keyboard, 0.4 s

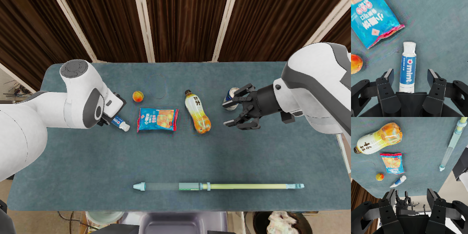R 159 565 240, -69 73 0, -5 -5 -100, 54. L -265 746 310, -1 100 1, -55 0 -83, 58. Camera 859, -1 93 38, 100 1 0

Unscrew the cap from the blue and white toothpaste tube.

R> a6 r4 w5 j1 L> a2 f6 w3
